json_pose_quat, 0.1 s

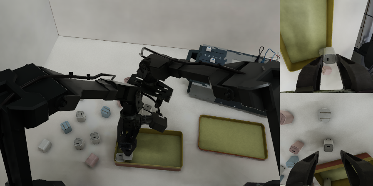R 364 16 71, 0 0 -100, -43 -90 0, 52. L 185 84 82, -41 5 -91, -91 7 41, 29. Camera -110 44 820, 57 0 -82, 0 -100 0
{"right": {"position": [0.364, 0.016, 0.071], "rotation": [0.000, 0.975, -0.220, 0.001], "gripper": 0.052}, "left": {"position": [0.185, 0.084, 0.082], "rotation": [0.135, 0.663, -0.719, -0.160], "gripper": 0.029}}

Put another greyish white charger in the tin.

{"left": {"position": [0.191, 0.078, 0.088], "rotation": [0.136, 0.662, -0.722, -0.150], "gripper": 0.015}}
